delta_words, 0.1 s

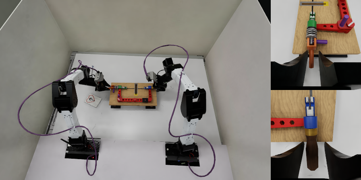R 150 896 497, -55 83 2, 1 -2 100, 47. L -183 886 493, 95 30 -2, -2 -1 -100, 24. Camera 984, 0 88 47, 100 0 0

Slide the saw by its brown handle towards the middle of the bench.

R right 12 near 3 tipnear 1 tipright 2 open 1 L left 3 up 2 away 3 tipaway 1 open 1
